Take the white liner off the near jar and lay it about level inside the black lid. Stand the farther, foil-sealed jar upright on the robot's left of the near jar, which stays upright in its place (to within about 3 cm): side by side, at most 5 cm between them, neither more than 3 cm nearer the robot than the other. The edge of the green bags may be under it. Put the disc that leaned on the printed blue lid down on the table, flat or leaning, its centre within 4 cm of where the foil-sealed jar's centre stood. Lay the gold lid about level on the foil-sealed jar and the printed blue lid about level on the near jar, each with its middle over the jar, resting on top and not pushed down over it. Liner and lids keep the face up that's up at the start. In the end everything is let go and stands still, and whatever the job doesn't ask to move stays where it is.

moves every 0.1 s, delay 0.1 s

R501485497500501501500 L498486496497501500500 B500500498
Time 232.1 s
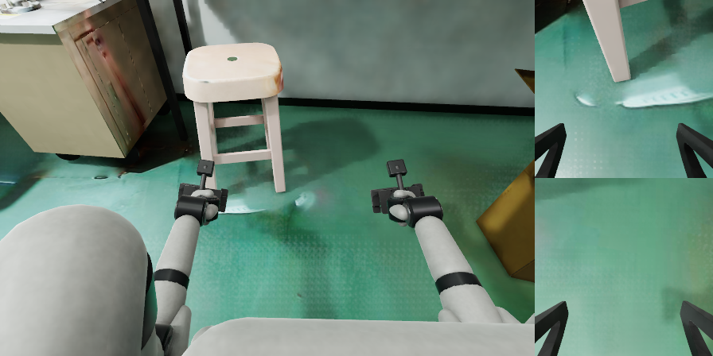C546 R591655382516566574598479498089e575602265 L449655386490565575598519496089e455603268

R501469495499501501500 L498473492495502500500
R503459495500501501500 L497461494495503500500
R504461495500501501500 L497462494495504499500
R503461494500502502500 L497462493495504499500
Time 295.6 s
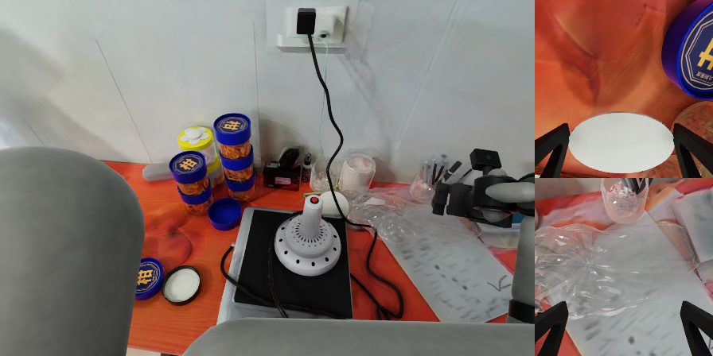C545 R608622343518581555595499470089e579606250 L400648337508598483546481413083e414548272

L478508517505510512500
L485504511504507507500
L490506509504506506500
L490509507503506507500
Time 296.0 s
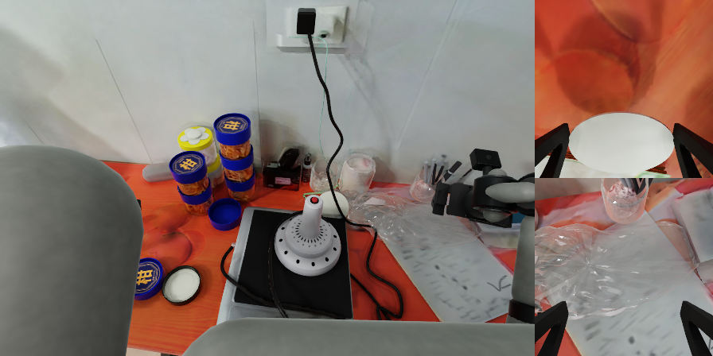C545 R608622343518581555595499470089e579606250 L393651343493599489536493407083e415551274

L492512505502505506500
L495510505502504504500
L496505504502503503500
L498504503
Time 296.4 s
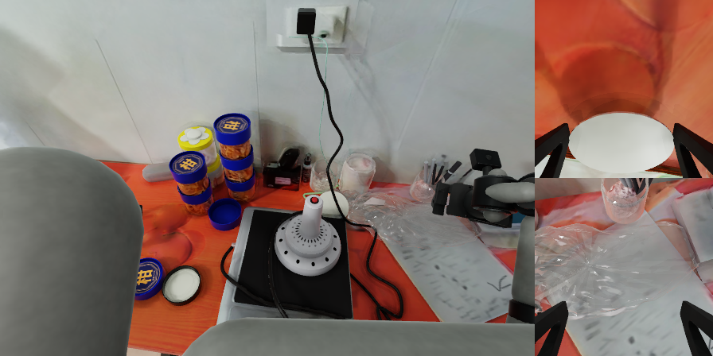C545 R608622343518581555595499470089e579606250 L390655345485599494531499405083e416554275

L498506501
L500508500
L500508500
L500507501
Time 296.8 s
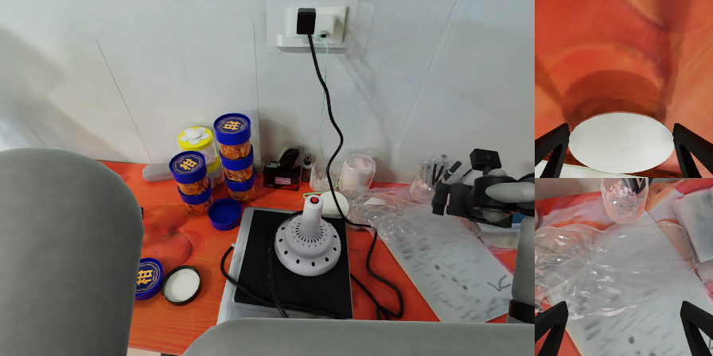C545 R608622343518581555595499470089e579606250 L389657345484599495530499405083e417556275

L500503501
hold
hold
hold
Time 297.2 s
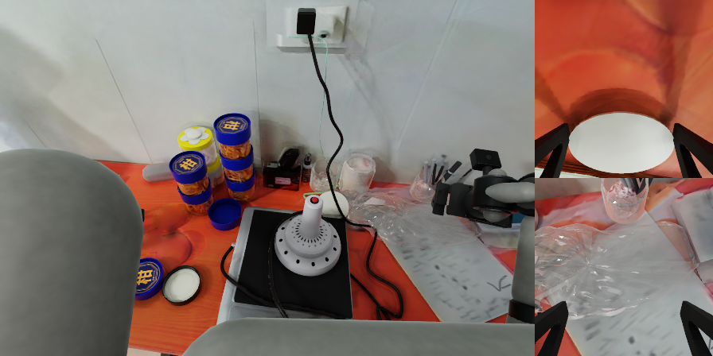C545 R608622343518581555595499470089e579606250 L389659345484599495530499405083e418558276

L500499501500500500514
L500499501500500500508
L500499501500500500506
hold
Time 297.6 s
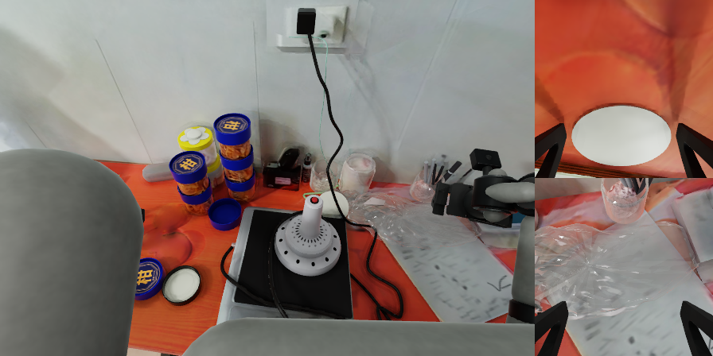C545 R608622343518581555595499470089e579606250 L390659345484599495530499405089e418557276

hold
hold
L505484499500501500500
L511469497500502500500
L526461493501506500500
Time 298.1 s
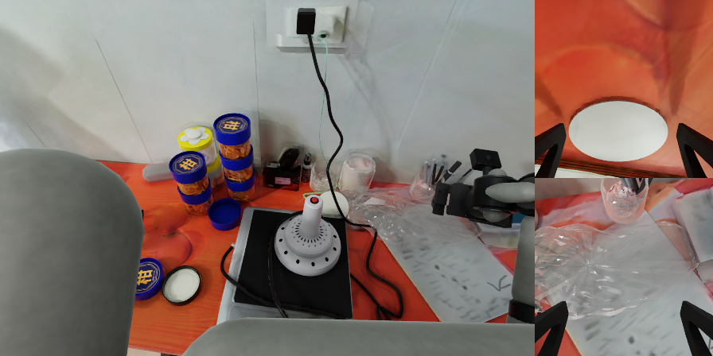C545 R608622343518581555595499470089e579606250 L390656344484598494530499404090e417555275

L536462489501509501500
L539478483500509500500
L536489483500508500500
L533494485501507500500
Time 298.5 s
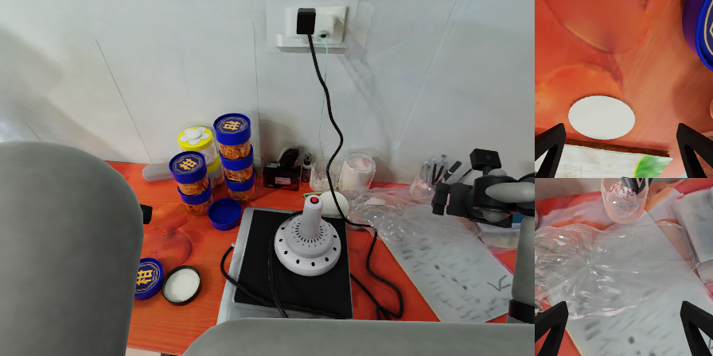C545 R608622343518581555595499470089e579606250 L401645339481598496519500402090e412542269

L537495485501507499500
L537494486501507500500
L536495486500507500500
L536496485500507500500
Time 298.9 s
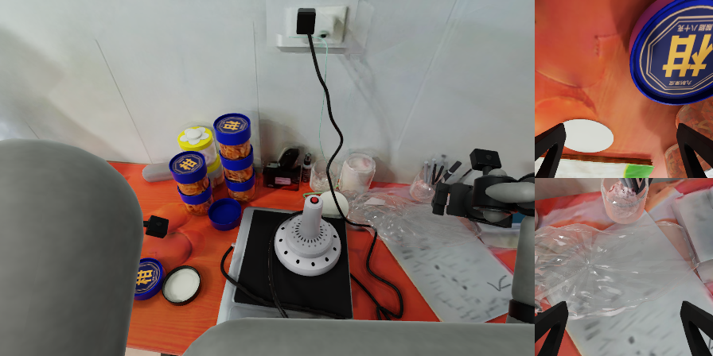C545 R608622343518581555595499470089e579606250 L413645331481598497511500401090e411537266

L534494486501507500500
L533495488501506499500
L524496492501505499500
L520499493501504500500
